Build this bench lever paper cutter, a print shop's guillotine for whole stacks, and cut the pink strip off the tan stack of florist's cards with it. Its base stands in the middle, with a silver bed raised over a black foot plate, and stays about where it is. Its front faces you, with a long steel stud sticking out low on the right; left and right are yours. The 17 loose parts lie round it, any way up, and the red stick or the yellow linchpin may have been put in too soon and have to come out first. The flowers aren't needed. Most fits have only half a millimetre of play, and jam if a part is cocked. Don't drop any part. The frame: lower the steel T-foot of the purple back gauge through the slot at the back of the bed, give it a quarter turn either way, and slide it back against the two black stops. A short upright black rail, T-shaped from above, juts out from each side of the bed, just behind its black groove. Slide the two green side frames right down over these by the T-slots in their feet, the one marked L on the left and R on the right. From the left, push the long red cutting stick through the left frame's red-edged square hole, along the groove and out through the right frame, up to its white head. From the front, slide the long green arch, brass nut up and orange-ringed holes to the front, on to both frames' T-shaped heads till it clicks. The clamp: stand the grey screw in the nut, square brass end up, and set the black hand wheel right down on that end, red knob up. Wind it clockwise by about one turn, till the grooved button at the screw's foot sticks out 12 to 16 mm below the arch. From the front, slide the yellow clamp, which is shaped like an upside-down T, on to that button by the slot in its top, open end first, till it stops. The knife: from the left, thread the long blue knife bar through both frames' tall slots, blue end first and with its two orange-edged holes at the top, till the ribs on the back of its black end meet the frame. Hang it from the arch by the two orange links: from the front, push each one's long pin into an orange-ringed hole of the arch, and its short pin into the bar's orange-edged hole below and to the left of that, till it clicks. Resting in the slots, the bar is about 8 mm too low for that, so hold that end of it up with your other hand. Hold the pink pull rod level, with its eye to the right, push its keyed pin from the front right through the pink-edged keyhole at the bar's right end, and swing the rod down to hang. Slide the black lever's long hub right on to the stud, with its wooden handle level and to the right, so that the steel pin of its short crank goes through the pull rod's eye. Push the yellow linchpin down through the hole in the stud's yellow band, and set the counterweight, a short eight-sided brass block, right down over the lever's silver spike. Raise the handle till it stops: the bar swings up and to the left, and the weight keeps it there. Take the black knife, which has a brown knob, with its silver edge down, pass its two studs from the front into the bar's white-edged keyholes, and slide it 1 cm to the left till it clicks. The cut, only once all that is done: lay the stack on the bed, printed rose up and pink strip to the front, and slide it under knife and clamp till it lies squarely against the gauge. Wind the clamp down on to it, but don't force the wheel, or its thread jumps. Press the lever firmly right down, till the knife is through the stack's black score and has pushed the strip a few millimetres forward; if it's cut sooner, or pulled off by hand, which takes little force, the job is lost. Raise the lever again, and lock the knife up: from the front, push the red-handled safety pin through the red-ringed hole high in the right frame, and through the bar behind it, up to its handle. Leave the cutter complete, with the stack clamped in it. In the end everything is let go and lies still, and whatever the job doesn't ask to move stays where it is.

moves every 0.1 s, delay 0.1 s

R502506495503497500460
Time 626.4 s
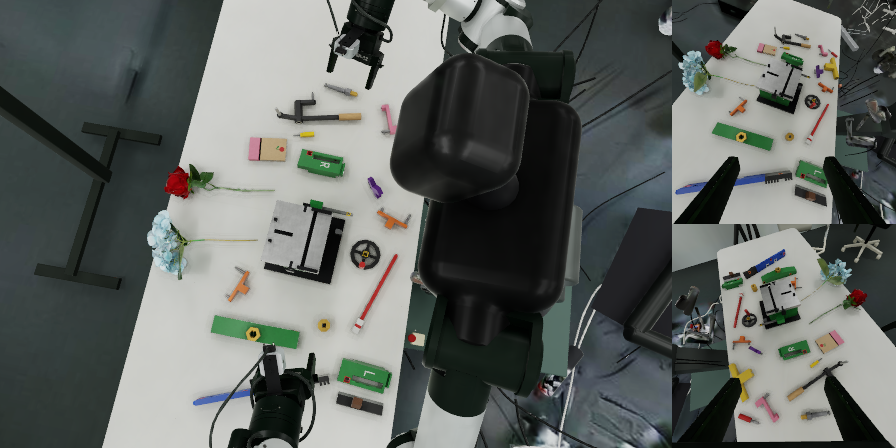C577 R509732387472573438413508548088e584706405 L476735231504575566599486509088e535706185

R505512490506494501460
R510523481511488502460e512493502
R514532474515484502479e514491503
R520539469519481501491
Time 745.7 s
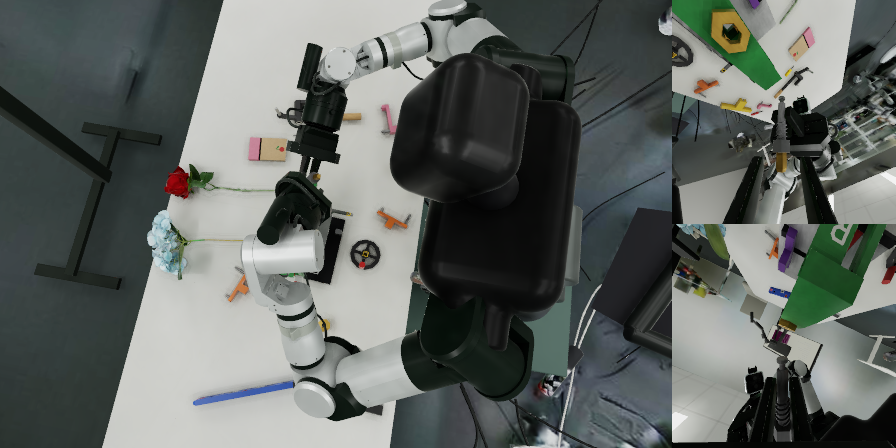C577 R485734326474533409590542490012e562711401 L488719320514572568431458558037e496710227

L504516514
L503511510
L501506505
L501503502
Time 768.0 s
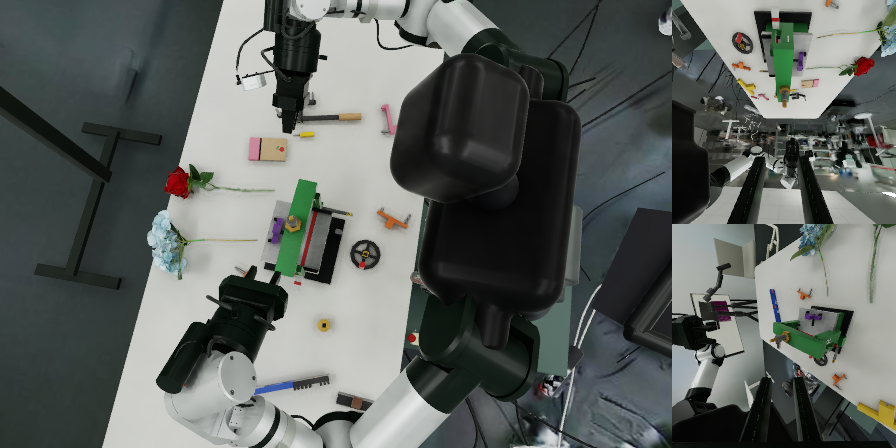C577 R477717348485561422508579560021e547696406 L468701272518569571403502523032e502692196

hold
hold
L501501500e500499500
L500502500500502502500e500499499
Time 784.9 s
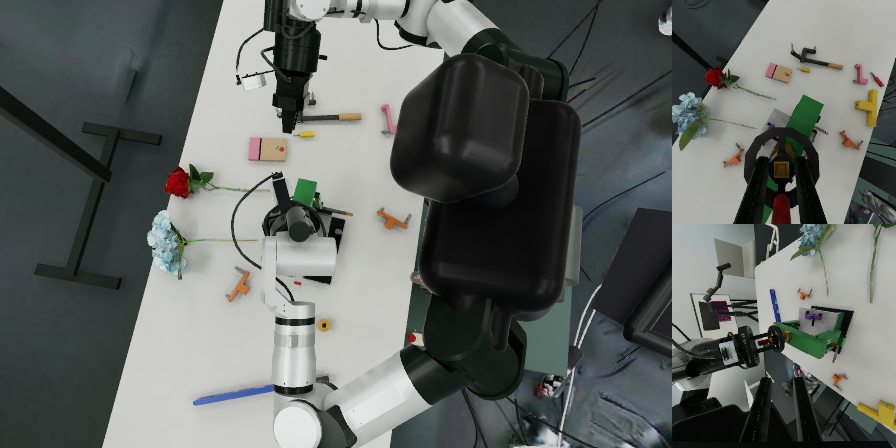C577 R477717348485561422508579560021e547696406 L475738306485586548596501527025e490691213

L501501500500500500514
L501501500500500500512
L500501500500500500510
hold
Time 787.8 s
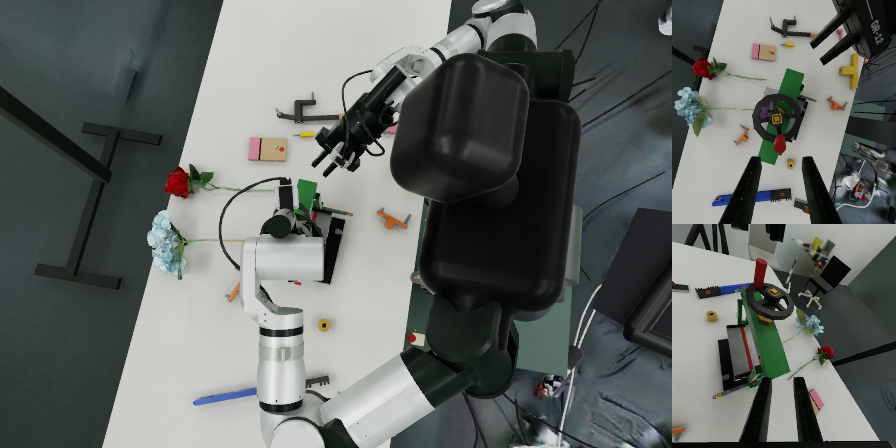C577 R492743335432551448427456552021e588709402 L479724294497594534600500508041e488678210

R514520491513490522500
R514521492513490522500
R514520491513490522500
R513519491513490521500
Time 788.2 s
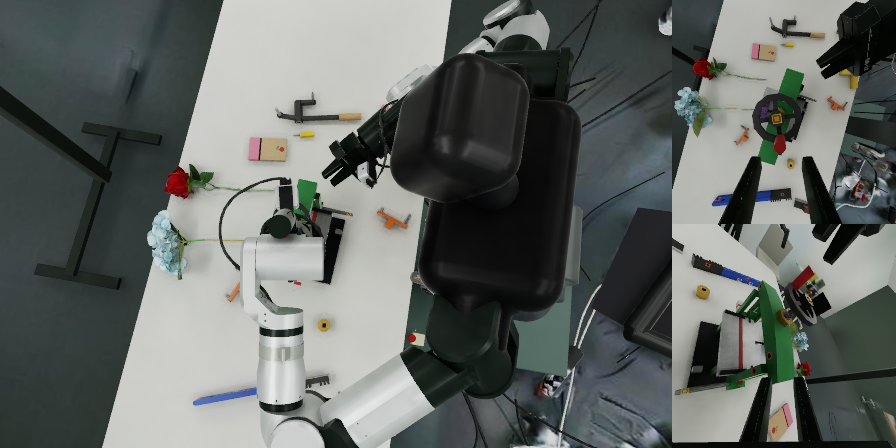C577 R497749332424536446442424529021e596710399 L479724294497594534600500508041e488678210

R512518491512490521500
R510516493510491518500
R508513494508493515500
R504508496506495511500e504508491
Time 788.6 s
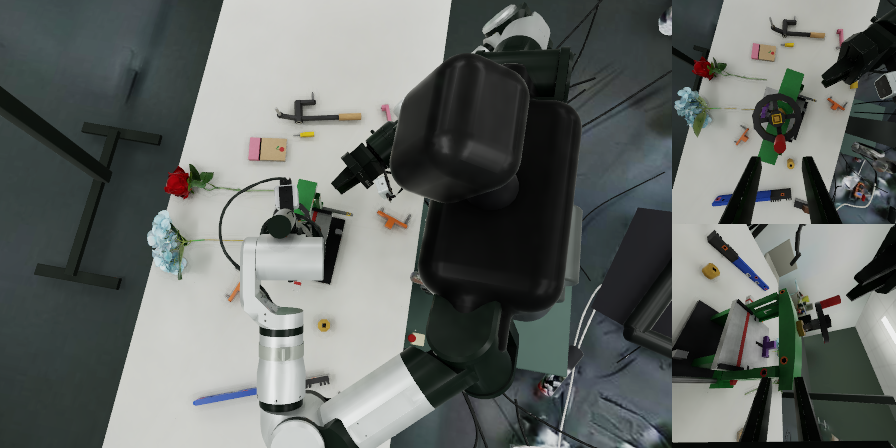C577 R501756329423524440464407509021e597711397 L479724294497594534600500508041e488678210

R503506497504497507500e505507491
R501502499502499503500
hold
hold
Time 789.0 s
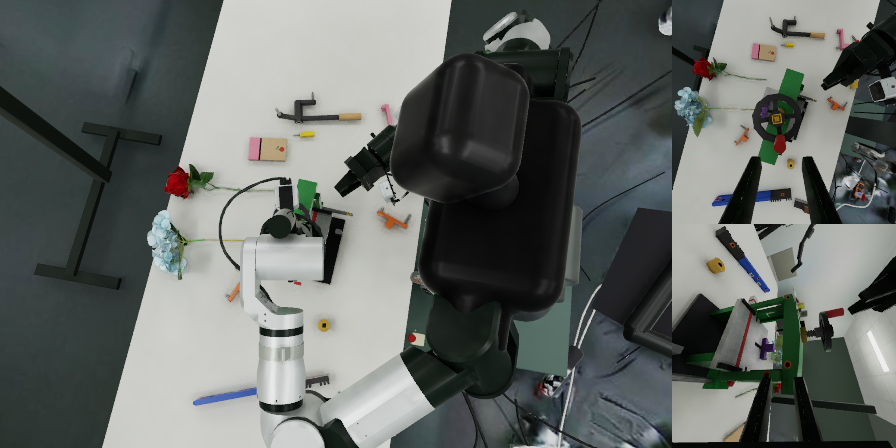C577 R502757327424520438472404503021e598713395 L479724294497594534600500508041e488678211

hold
L499508502
L498515504
L499522505
L500524506499500500500
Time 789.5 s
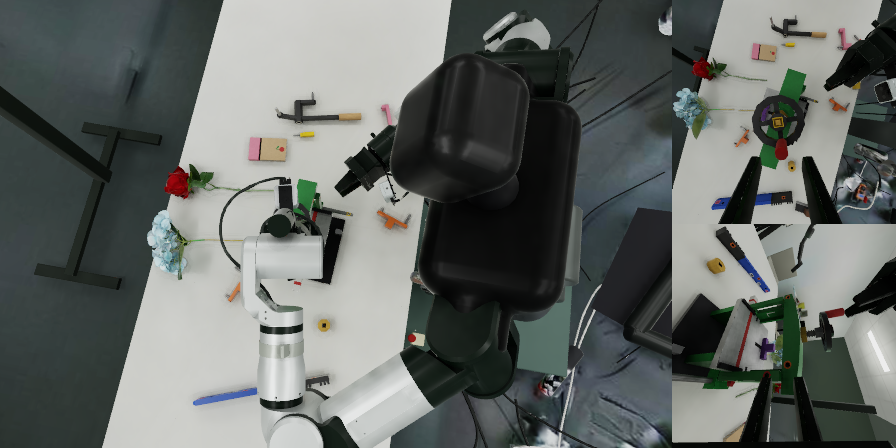C577 R502757327424520438472404503021e598713395 L478728295497594535600500508041e488680211

L501519505
L501514504
L500507501
L501504500
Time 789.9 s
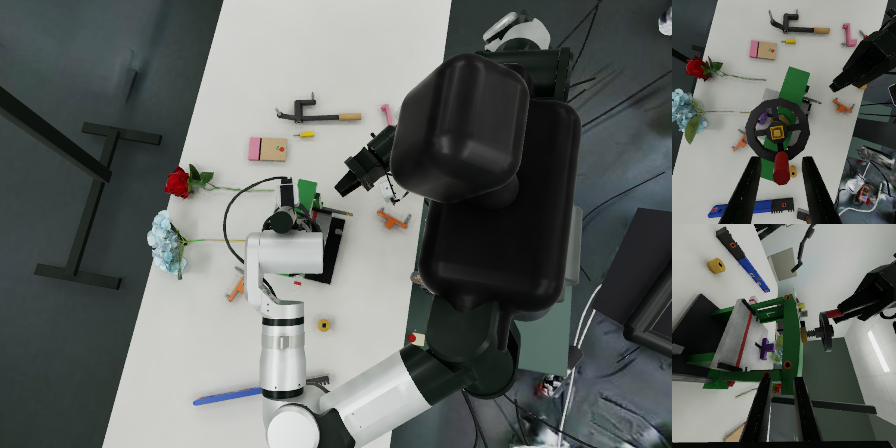C577 R502757327424520438472404503021e598713395 L478734297497594534600501508041e487683213

L500502499500499500494
L500502499500499500494
L501502499500500500488
L500502499500500500488
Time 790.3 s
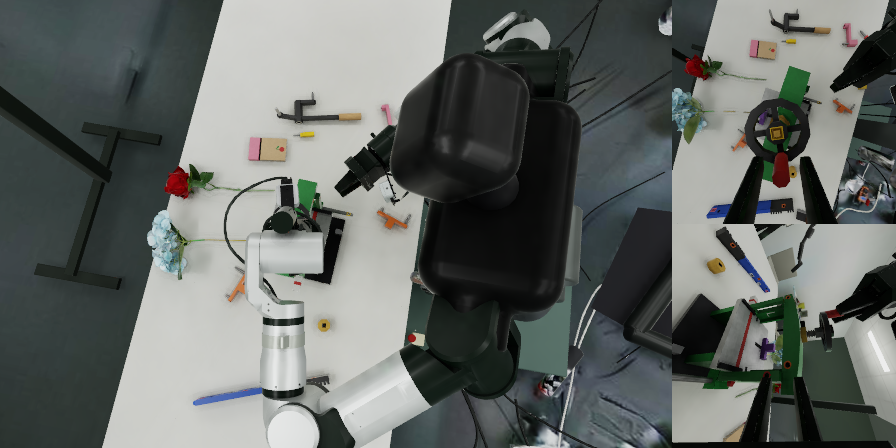C577 R502757327424520438472404503021e598713395 L478734297497594534600501508035e488683213

L500502499500500500488
L500501499500500500488
L500501499500500500488
L500501499500499500490
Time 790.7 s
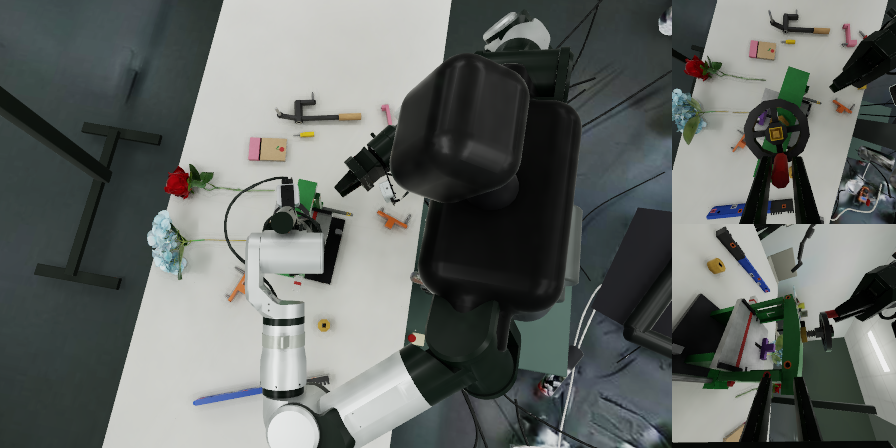C577 R502757327424520438472404503021e598713395 L478734297497594534600501508018e488683213

L500502499500499500491
L500502499500500500494
L500501499500500500494
L500501498500500500504
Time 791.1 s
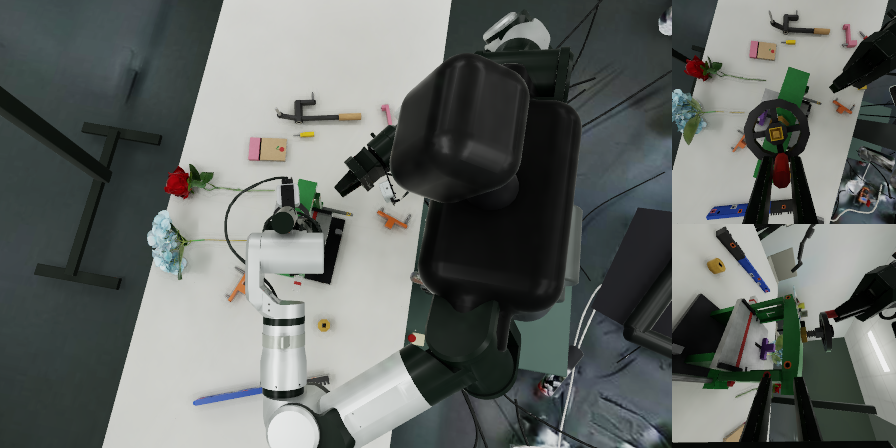C577 R502757327424520438472404503021e598713395 L478734297497594534600501508016e488684213

L500501498
hold
hold
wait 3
L492502499
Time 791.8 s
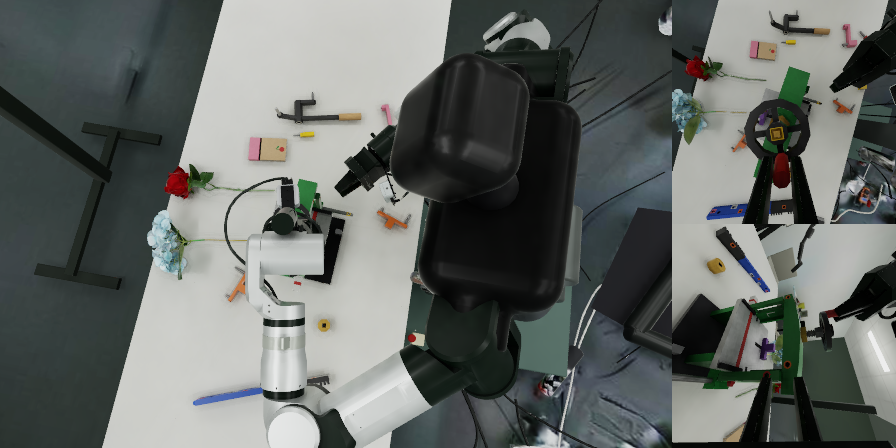C577 R502757327424520438472404503021e598713395 L478734297496594535600501508016e488683213

L485502499
L480502504
L479501509
L482502514
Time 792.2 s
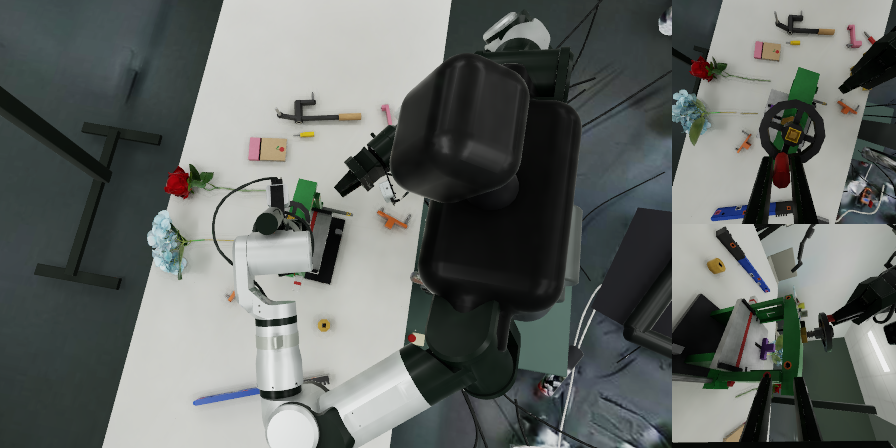C577 R502757327424520438472404503021e598713395 L472734298497594535600501508016e487683215

L486502517
L492502521
L496502523
L504503523
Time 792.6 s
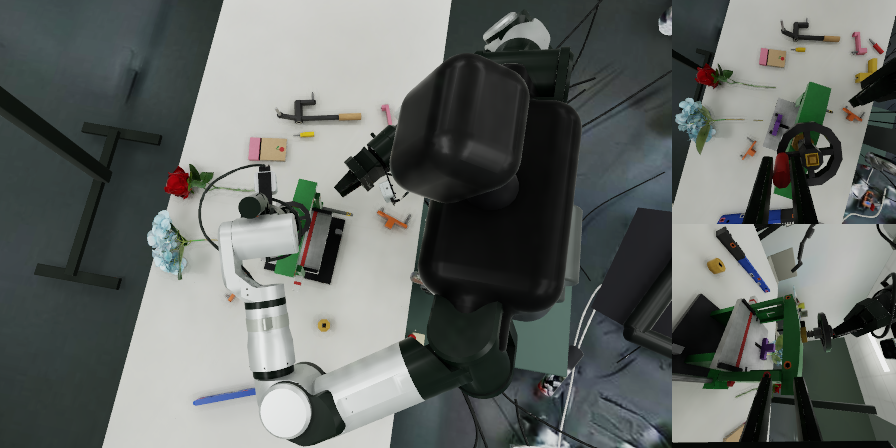C577 R502757327424520438472404503021e598713395 L467735305497594535600501508016e485684222

L508503521
L514503518
L518503515
L522502509
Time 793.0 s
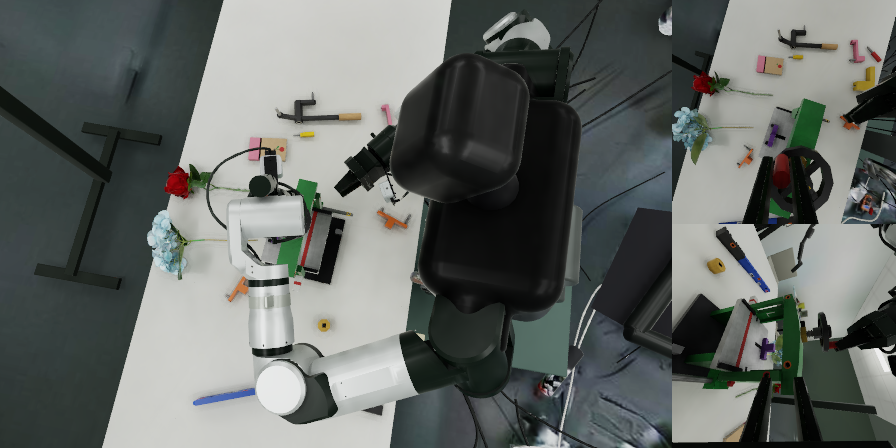C577 R502757327424520438472404503021e598713395 L470735313496594535600501509016e483685229

L523502504
L523502498
L523502494
L518502487
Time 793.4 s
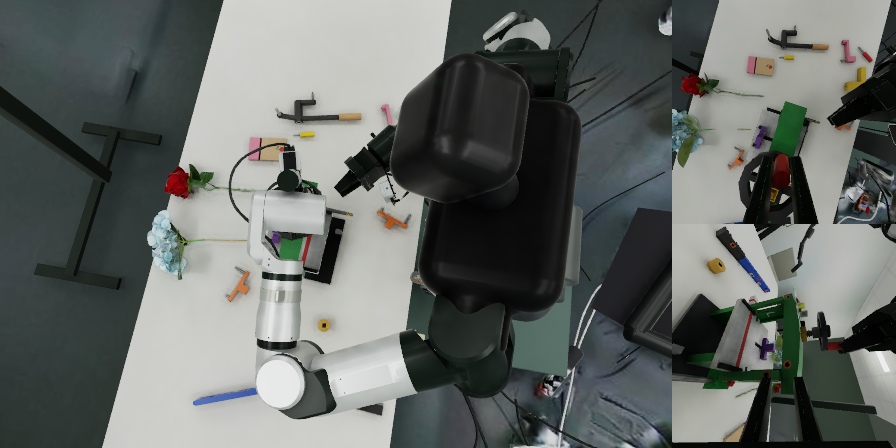C577 R502757327424520438472404503021e598713395 L480736315497594535600500508016e483686230

L515502482
L509502479
L505502478
L500502480
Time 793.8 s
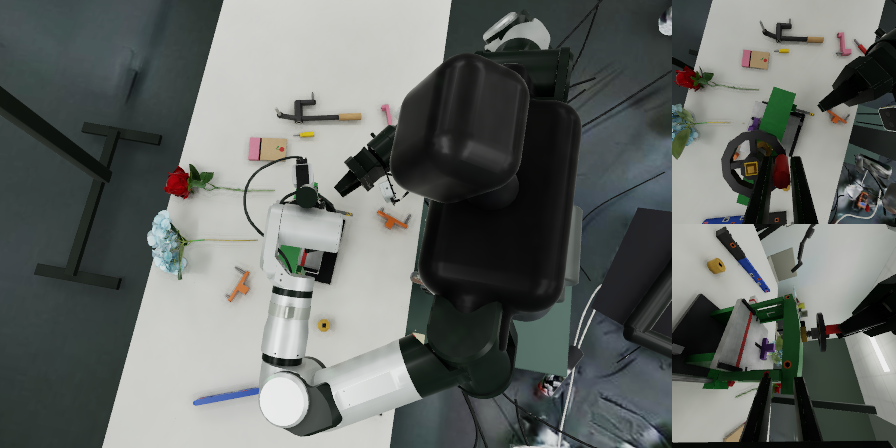C577 R502757327424520438472404503021e598713395 L485736307496594535600501508016e485686223

L498502483
L498501491
L500501497
hold
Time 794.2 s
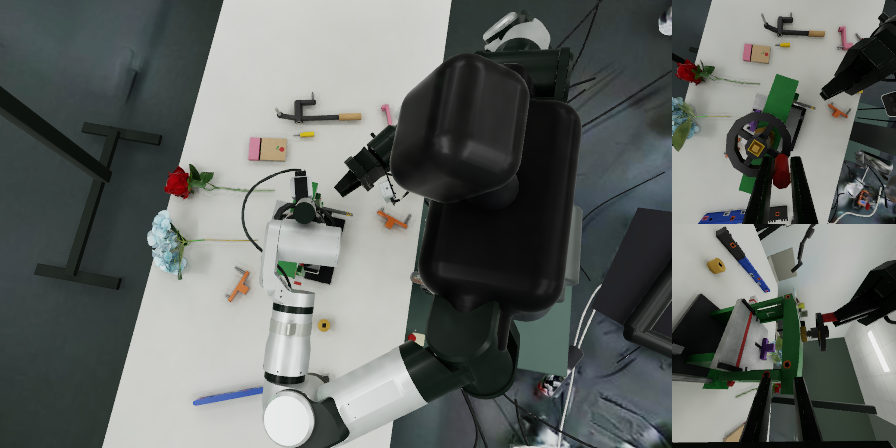C577 R502757327424520438472404503021e598713395 L484736302496594535600501508016e486685217

hold
L500501499499500500521
L500501499499500500521
L500500500500500500513
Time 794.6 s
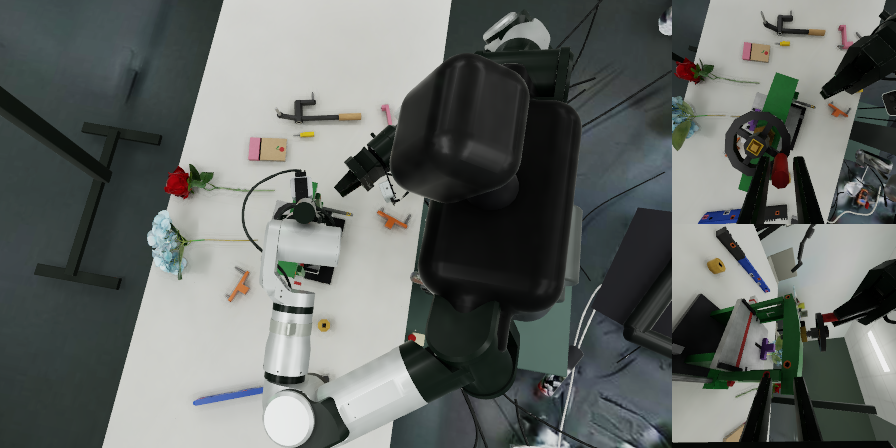C577 R502757327424520438472404503021e598713395 L484737302496594534600501508028e486685217

hold
hold
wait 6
R503504503502497498534 L500492498
R507507506505494496534 L500485496
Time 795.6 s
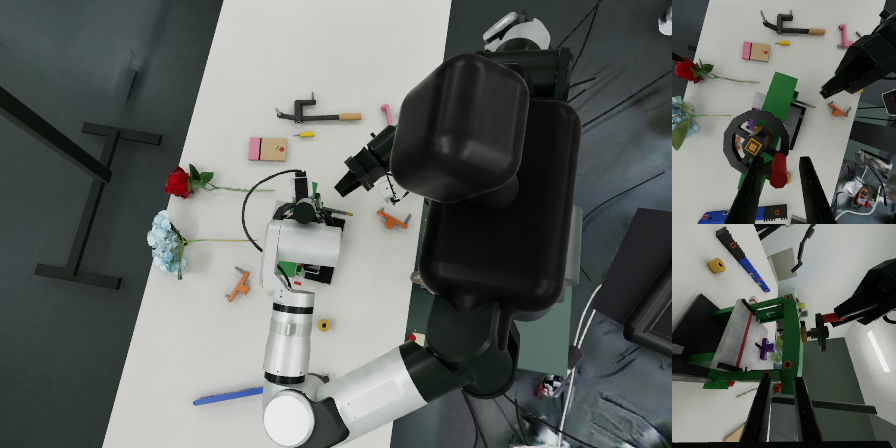C577 R503758327425521438471404502027e597712396 L484736302497594534600500508035e486685217

R513513511510488493522 L498477491500498499500
R519517514513483490500 L498473488500497498500
R521520518516480488500 L492484485502493495500
R522521520518479487500 L488496484504488490500
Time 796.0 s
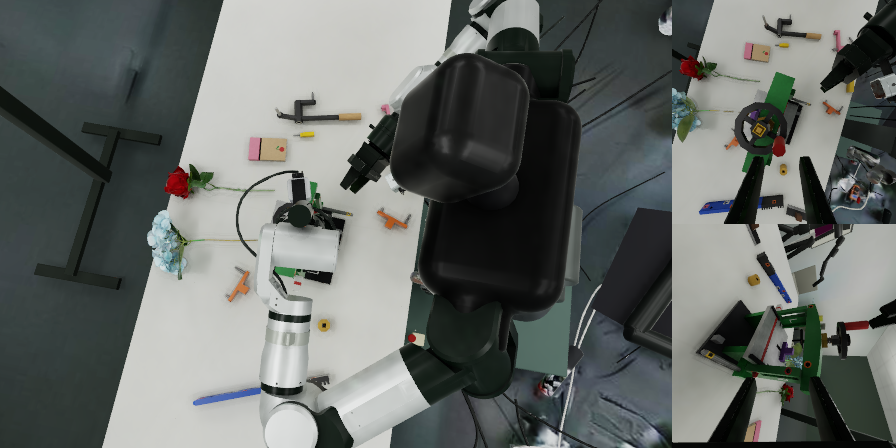C577 R509764331441539429460410484055e586701407 L484728298499594535599497511035e487681213

R521520521518478488500 L484507479505482484500
R519518521517478489500 L482510477506480482500
R507510515511486494500 L488507484503487489500
R507510515512486494500 L487507484503487488500
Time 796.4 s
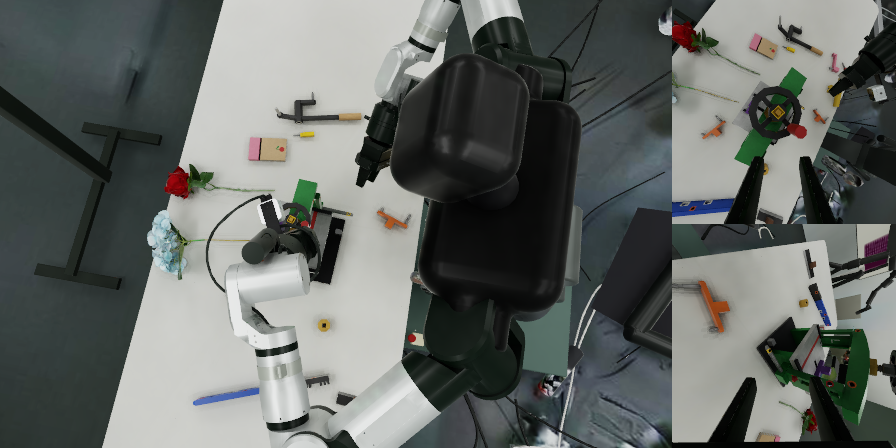C577 R519772338471563428453425453055e563683415 L479730291509590542592476532035e492681204

R518517517515481489500 L484508481505482483500
R518519520517477488500 L479513474505477480500
R517519520517476488500 L480512475506478480500
R523523522519474486500e473503487 L480512475506478480500
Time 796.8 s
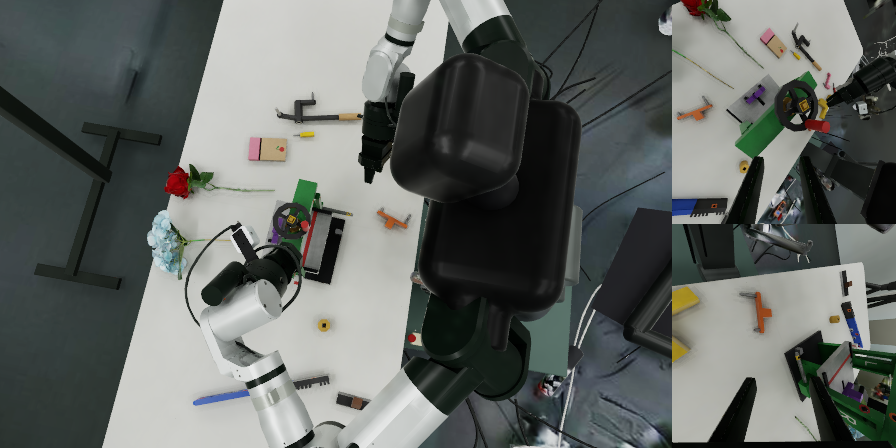C577 R526778344497577436456442432055e546675412 L473733283519583552572452550035e497682198

R527528527522472484500e471510483 L480511475506478481500
R527530530524471484500e468515479 L481511475506479481500
R523527526521473485500e468520475 L481511476505480481500
R520521518516477487500 L484510480504483484500
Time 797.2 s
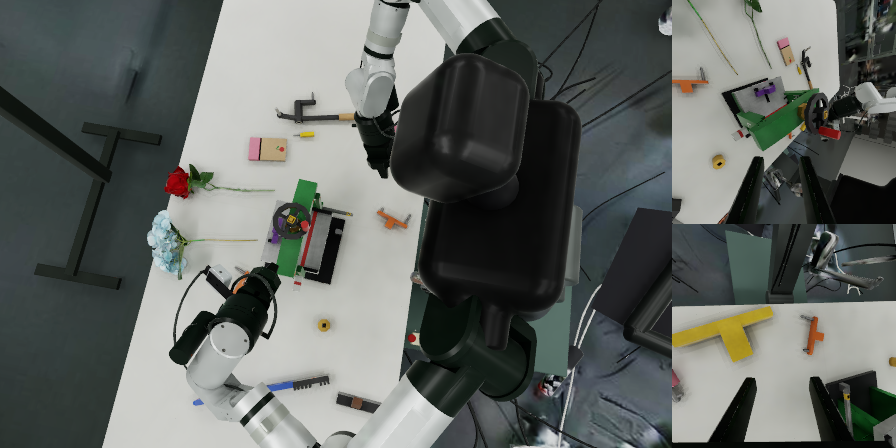C577 R538788354533587464474472408055e536679405 L465737273523572566538431562035e501685194

R520520516515479487500 L487509484504486487500
R518517514513482489500 L492506489503490491500
R516515510510486491500 L495504493502493494500
R513510507507490493500e499522489 L498502497501497497500
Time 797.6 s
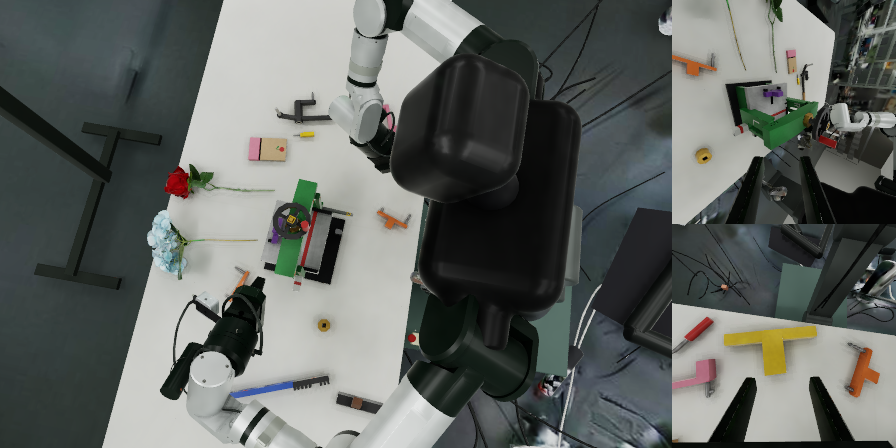C577 R545795361553584494498494400055e527687396 L460740268522565573515424563035e503688194

R509507504505493495500e504518495
R505504500502497498500
R502502498
hold
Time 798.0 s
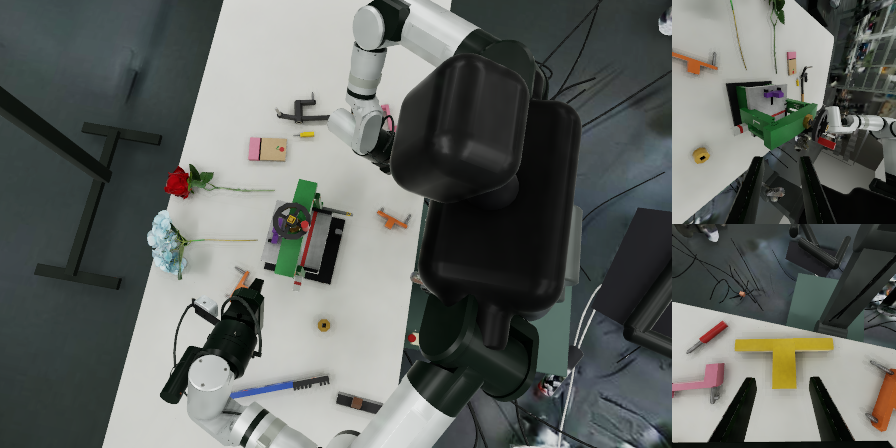C577 R548798363558581504506500400055e527693393 L460740267521564574513423563035e503688194

hold
hold
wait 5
R506509501
R513517502
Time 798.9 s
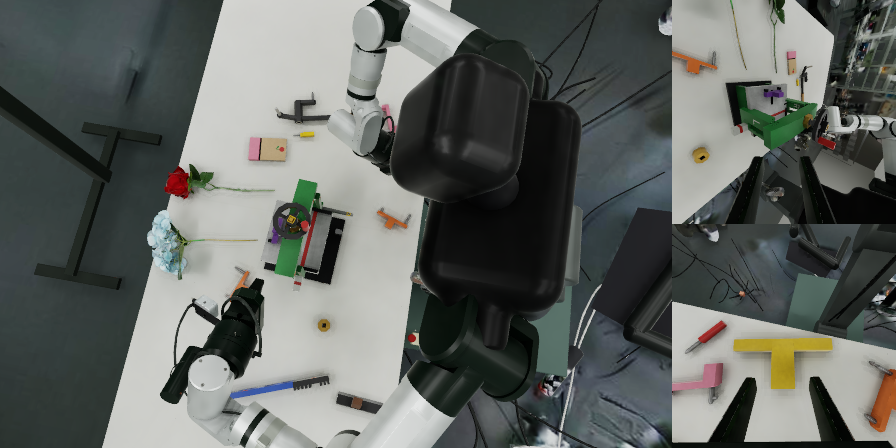C577 R548798363558581504507500400055e527694393 L460740267522564574512423563035e503688194

R519523501500500499500
R520524501e520526501
R516519501e522523504
R514512500
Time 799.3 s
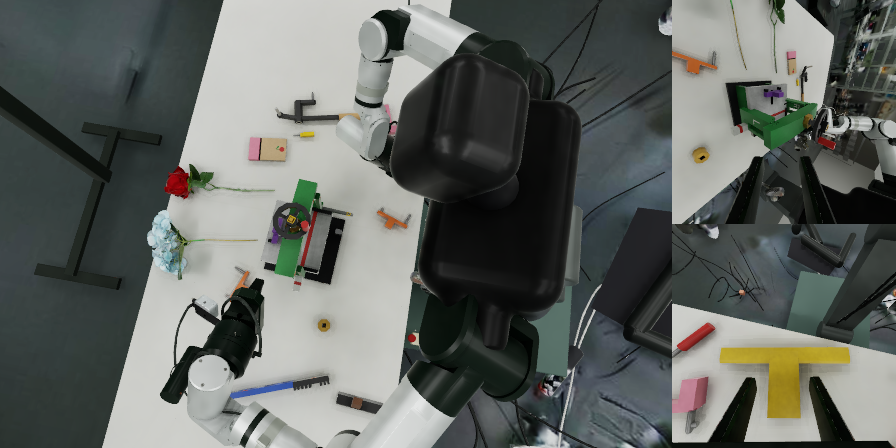C577 R554807363558581505507500400055e531701392 L460740267522564574512423563035e503688194

R506506501
R501502500
R500500499499500500460
R500500499499500500460
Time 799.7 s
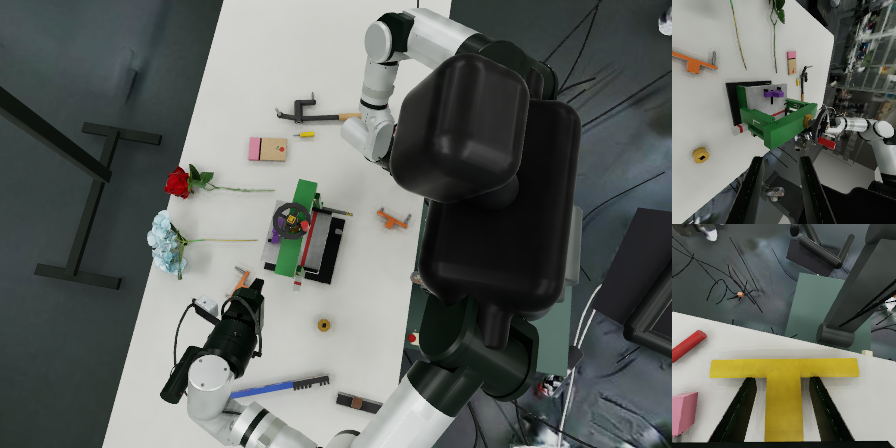C577 R556809364559581504507500400048e534704393 L460740267522564574512423563035e503688194

R500500499499501500460
R500500500500500500465
R500500500500500500465
R500500500500500500465
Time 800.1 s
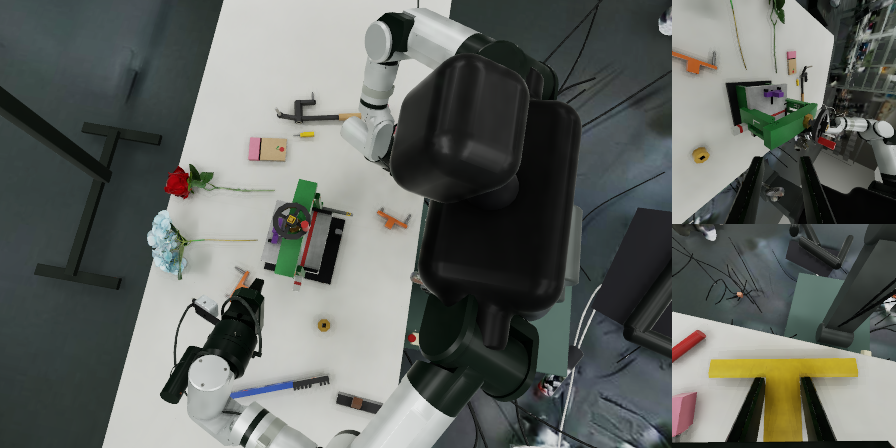C577 R556809364559581504506500400036e534704393 L460740267522564574512423563035e503688194

R499493500
R499485500
R496476501e510489516
R493470502e512487519
R495476500
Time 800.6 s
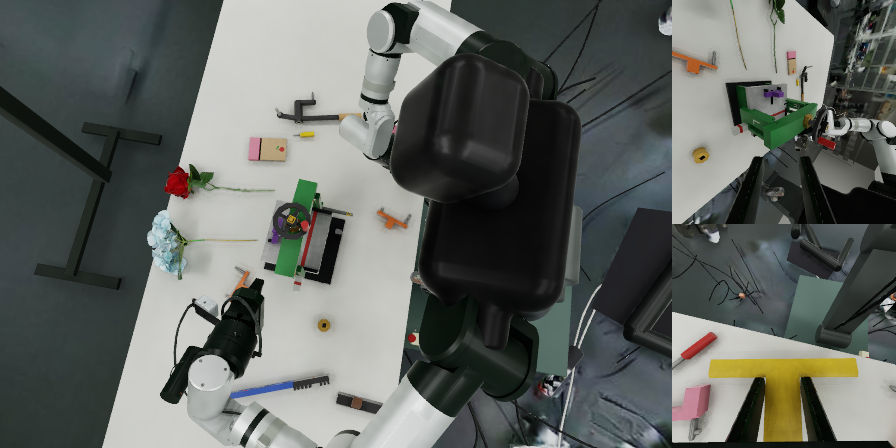C577 R555802363559581504507500400036e535701396 L460740267522564574512423563035e503688194

R496483501
R497491501
R498496501
hold
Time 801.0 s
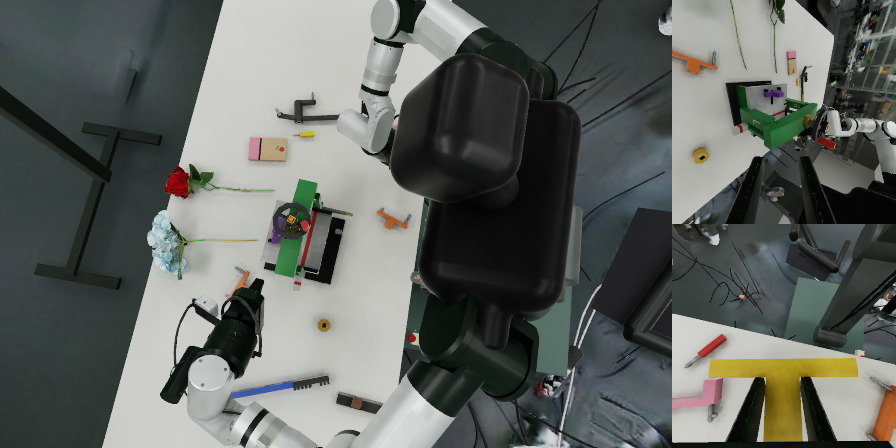C577 R554797363559581504507500400036e537697399 L460740267522564574512423563035e503688194

hold
L501500500500498496500
L501500501501495492500
L503499501502491486500
L504499501502488481500
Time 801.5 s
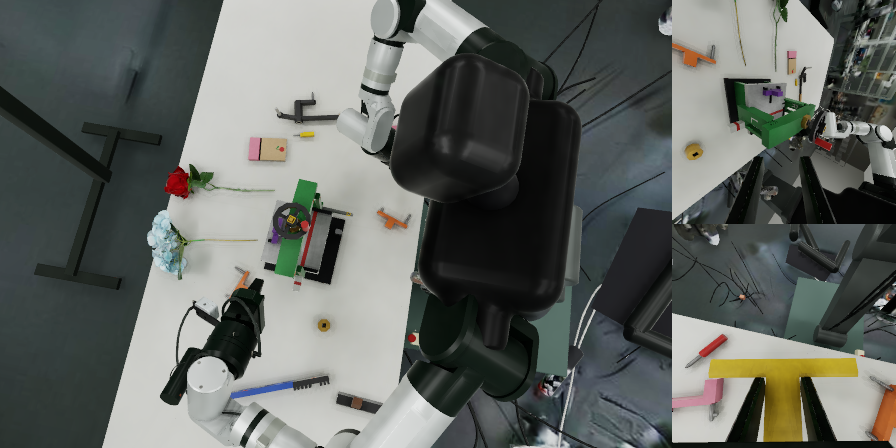C577 R554796363559581504506500400036e537697399 L460740267523561576502422562035e503689194

L505501500502486477500
L506501501503485476500
L506502500503484475500
L505502500502484475500
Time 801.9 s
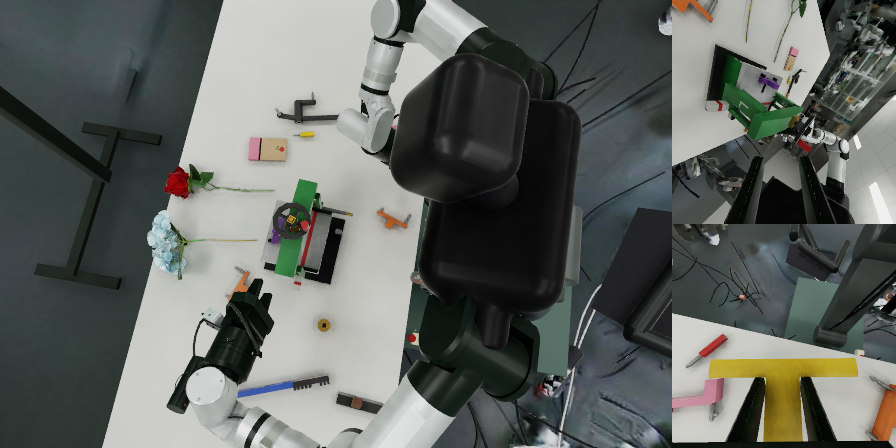C577 R554796363559581504506500400036e537697399 L462740268525550583464425556035e504691194

L505501500502484476500
L505501500503485476500
L505501499503485475500
L504502500502484475500
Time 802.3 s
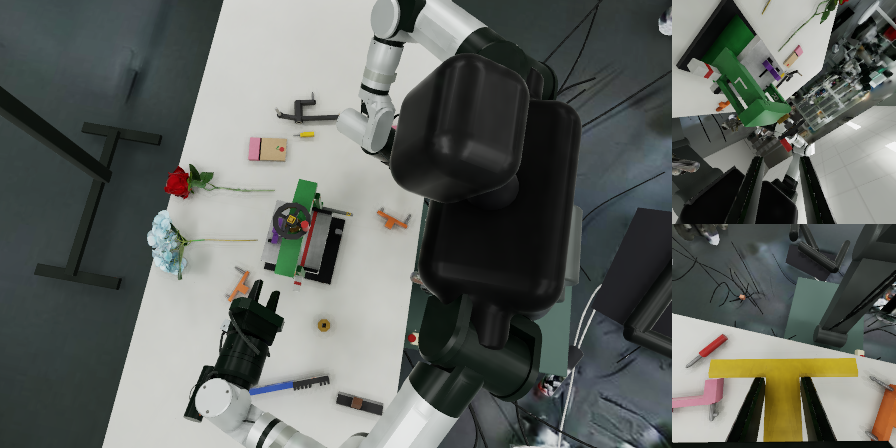C577 R554796363559581504506500400036e537697399 L464739268521538590428444541035e507693192

L506502500502484475500
L506501499502485476500
L506501499502485476500
L506501500503484475500
